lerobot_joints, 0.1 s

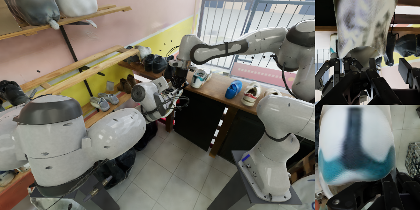R joints 145 -66 -98 -115 -53 111 -75, 427 -105 142, -24 17 -96, -60 -80 1, 7. L joints -136 67 69 -125 -118 180 42, 402 -8 198, 82 -27 -50, 37 93 10, 42. Camera -331 -22 720, 74 5 -67, 3 -100 -4
{"right_j1.pos": 144.7, "right_j2.pos": -65.9, "right_j3.pos": -97.5, "right_j4.pos": -114.7, "right_j5.pos": -53.4, "right_j6.pos": 111.3, "right_j7.pos": -74.7, "right_grip.pos": 8, "left_j1.pos": -136.4, "left_j2.pos": 66.5, "left_j3.pos": 69.1, "left_j4.pos": -124.7, "left_j5.pos": -117.7, "left_j6.pos": 179.9, "left_j7.pos": 42.3, "left_grip.pos": 48}

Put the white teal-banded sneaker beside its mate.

{"right_j1.pos": 138.7, "right_j2.pos": -66.0, "right_j3.pos": -96.8, "right_j4.pos": -116.0, "right_j5.pos": -50.0, "right_j6.pos": 111.5, "right_j7.pos": -70.5, "right_grip.pos": 0, "left_j1.pos": -139.4, "left_j2.pos": 63.2, "left_j3.pos": 70.3, "left_j4.pos": -127.6, "left_j5.pos": -116.8, "left_j6.pos": 181.4, "left_j7.pos": 42.5, "left_grip.pos": 48}
